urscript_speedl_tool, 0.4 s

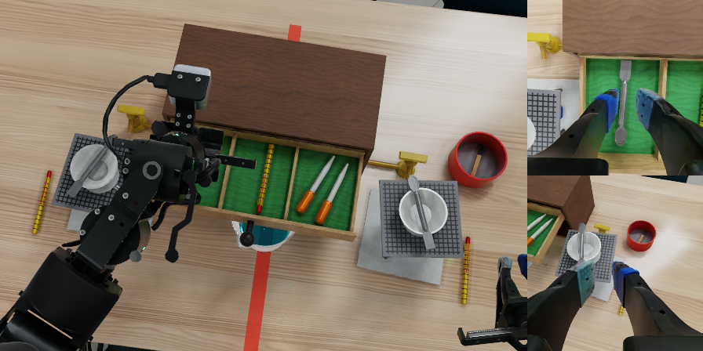R 261 648 119, -9 51 86, 99 0 11, 13. L -86 749 292, 8 87 49, 99 1 -17, 14. Camera 899, 0 95 31, 100 0 0

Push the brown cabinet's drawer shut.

speedl(in_tool([0.000, 0.000, 0.000, 0.00, 0.00, 0.00]), a=5) # right
rq_move(220) # right
speedl(in_tool([-0.027, 0.038, -0.118, -0.05, 0.45, 0.13]), a=5) # left
rq_move(233) # left
